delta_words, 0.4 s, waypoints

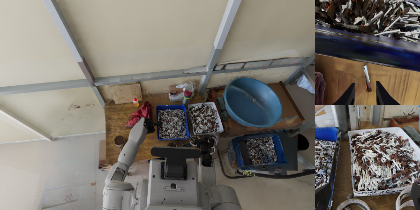R 334 1264 444, 9 36 93, 100 -2 -8, 89. L -48 1394 535, 23 97 5, 23 -1 -97, 24. Camera 1432, 0 87 49, 100 0 0

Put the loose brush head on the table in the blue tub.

R left 2 down 1 L right 1 down 11 near 3 cw 3 tipright 2 open 2
